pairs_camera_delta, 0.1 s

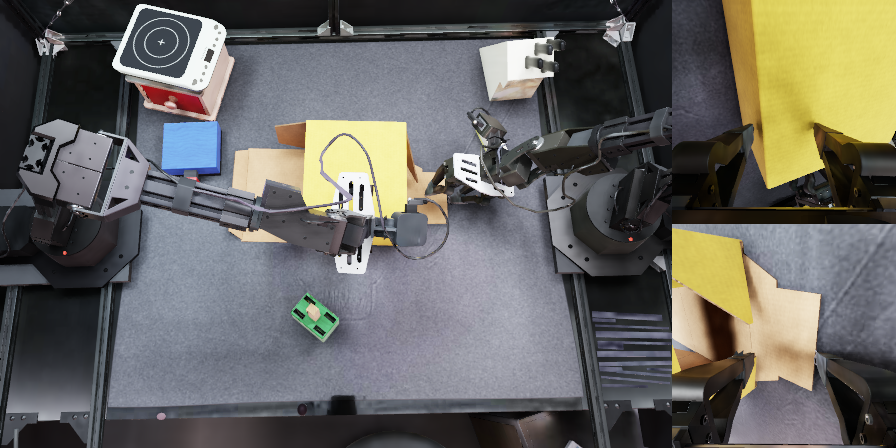R 196 -55 1036, -58 24 78, 81 19 55, 54. L 44 -16 928, 23 -11 97, 1 -99 -12, 54. Camera 1010, -1 -29 -96

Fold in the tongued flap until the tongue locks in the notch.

R: position x=-11 y=-8 z=-18 rotation rx=+0.8 ry=-4.3 rz=+1.3 grip=-1 | L: position x=-1 y=+14 z=+18 rotation rx=-0.7 ry=-1.6 rz=+1.4
